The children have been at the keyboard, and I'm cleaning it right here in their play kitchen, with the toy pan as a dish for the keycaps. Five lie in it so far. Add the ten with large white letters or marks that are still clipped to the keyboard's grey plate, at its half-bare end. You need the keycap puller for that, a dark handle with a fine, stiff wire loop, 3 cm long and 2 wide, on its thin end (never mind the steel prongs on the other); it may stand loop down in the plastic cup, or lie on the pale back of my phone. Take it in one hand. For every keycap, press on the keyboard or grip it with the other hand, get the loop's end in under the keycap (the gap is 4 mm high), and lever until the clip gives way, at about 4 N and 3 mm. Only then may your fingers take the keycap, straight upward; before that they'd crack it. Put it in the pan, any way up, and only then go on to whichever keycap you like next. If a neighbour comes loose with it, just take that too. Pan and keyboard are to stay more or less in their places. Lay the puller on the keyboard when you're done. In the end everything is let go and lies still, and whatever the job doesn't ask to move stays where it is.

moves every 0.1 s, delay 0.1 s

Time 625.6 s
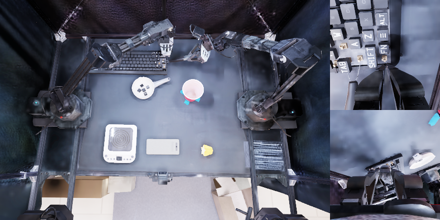C575 R525727382428569497474469409023 L499744398497600499502501600000

L499504500
L499504500
L499504500
L501497501500500499500
R501499501 L502490502501500498500
L503483503501500497500
L504476504502500496500
L501467494502500497522
L498458484502500497522
L494464467501500497516
L491477454
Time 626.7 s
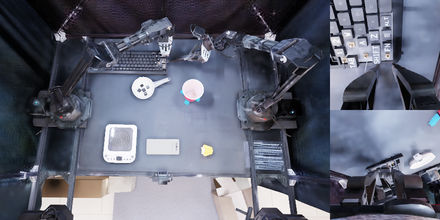C575 R525727382428569497474469409023 L497739395497600499502501600020

L494494462
L497505475
L499507491
L500502498
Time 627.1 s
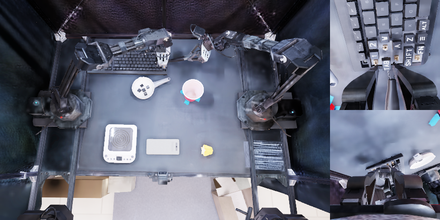C575 R525727382428569497474469409023 L495742383497600499503501600021

L501496502
L501497502
L501497502
L500497501
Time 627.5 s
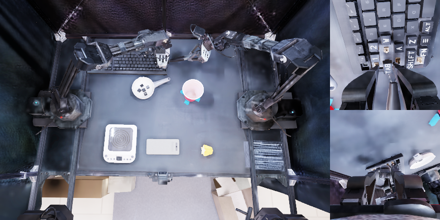C575 R525727382428569497474469409023 L495742383499600499503501600021

L500497501
L500497501
L500496501
L500496501
L500497501
L500497501
L500497500
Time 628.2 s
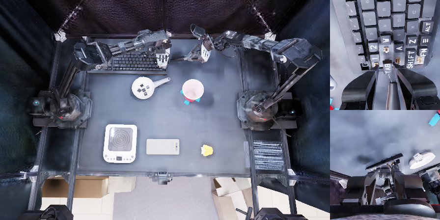C575 R525727382428569497474469409023 L495742383499600500503501600021

L501497500
L501497501
L501497501
L501497501
L501498501
L501498501
L501498501
L501498501
L502495501
L503491500
L502492500501500499487
L502494500501500499487
L502496500501500499492
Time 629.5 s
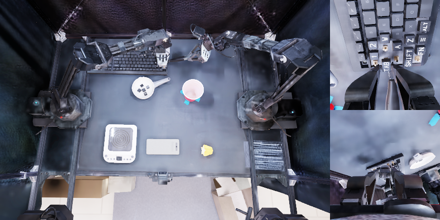C575 R525727382428569497474469409023 L495740383499600500503500600015

L502498500501500499494
L501499499501500500494
L501499499501501500494
L502486499501501498490
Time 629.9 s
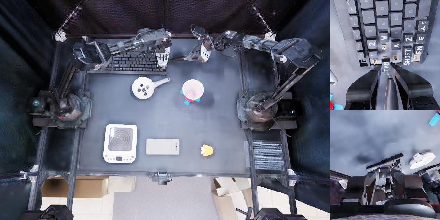C575 R525727382428569497474469409023 L495739383500600500502500600014

L503474499502501496490
L502478499502500497490
L500490499
L499500498
